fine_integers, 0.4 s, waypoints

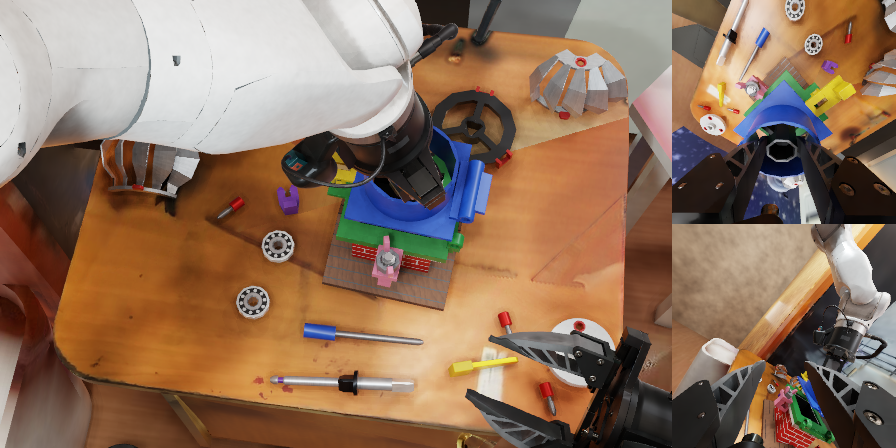R 277 -115 178, 37 93 7, 69 -33 64, 51. L 469 -55 166, 12 -24 -96, 86 51 -2, 34. Camera 95 19 924, 39 -1 -92, -2 -100 0
27701,-11480,17808,-11251,-15591,-20097,5085,46907,-5482,16563,14375,25266,-2238,3395

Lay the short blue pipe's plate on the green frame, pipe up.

27717,-11446,17822,-11260,-15590,-20093,5102,46912,-5345,16310,14418,25289,-2128,0
